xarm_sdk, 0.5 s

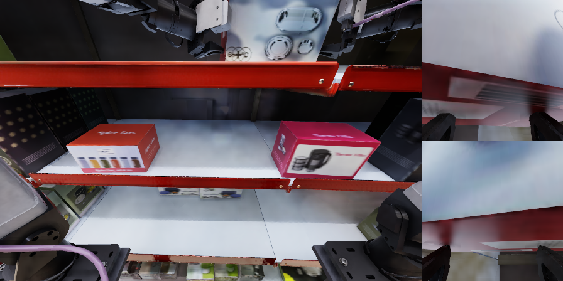R 398 -274 739, 58 79 -20, 31 1 95, 70. L 379 -4 733, 54 -82 -20, -34 1 -94, 61. Camera -94 29 691, 85 -1 -53, -1 -100 1
right.set_servo_cartesian([398.3, -274.4, 739.4, 102.2, -13.7, 140.4])
right.set_gripper_position(663)
left.set_servo_cartesian([379.2, -4.1, 733.3, -102.1, -16.1, -143.4])
left.set_gripper_position(574)

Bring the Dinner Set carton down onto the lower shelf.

right.set_servo_cartesian([351.6, -190.3, 747.8, 99.8, -15.1, 146.9])
right.set_gripper_position(667)
left.set_servo_cartesian([334.0, 50.9, 735.8, -100.4, -16.3, -150.8])
left.set_gripper_position(572)
